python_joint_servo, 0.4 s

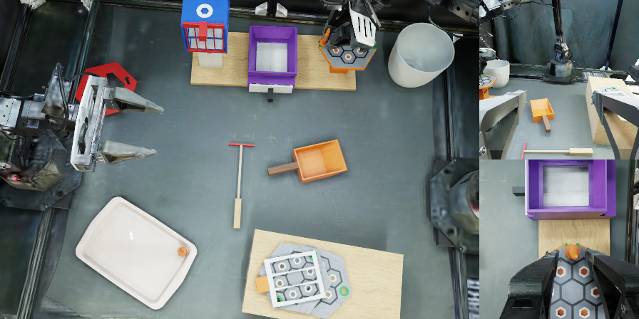R joints -53 12 9 33 56 -73, 307 -122 123, -7 50 -86, 100 9 -3, 26. L joints 2 -56 72 1 -15 -4, 9 177 272, 2 -100 -3, -100 -2 6, 65. Camera -225 24 916, 29 2 -96, 10 -99 1
right.servo_j([-0.929, 0.213, 0.162, 0.569, 0.974, -1.278])
right.gripper.move(0.026)
left.servo_j([0.033, -0.978, 1.251, 0.013, -0.254, -0.068])
left.gripper.move(0.065)

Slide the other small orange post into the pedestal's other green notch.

right.servo_j([-0.965, 0.110, 0.115, 0.496, 1.118, -1.212])
